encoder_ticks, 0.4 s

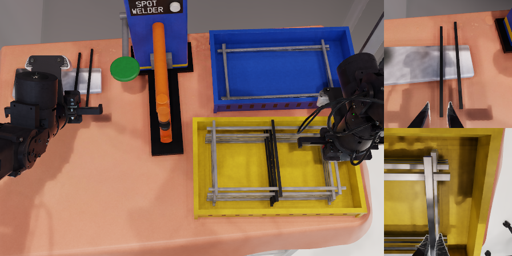R joints 3 93 61 -55 -1 6, 279 -291 80, -1 1 -100, -7 -100 -1, 5. L joints -15 100 52 5 -8 -7, 439 203 80, 70 -7 -71, -9 -100 1, 16. Camera 1 -3 868, 41 -4 -91, -8 -100 1
2080,3106,2737,1427,2033,2111,5,1875,3185,2643,2108,1956,1963,16

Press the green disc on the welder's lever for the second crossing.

2081,3121,2714,1463,2032,2115,0,1875,3185,2643,2108,1956,1963,15
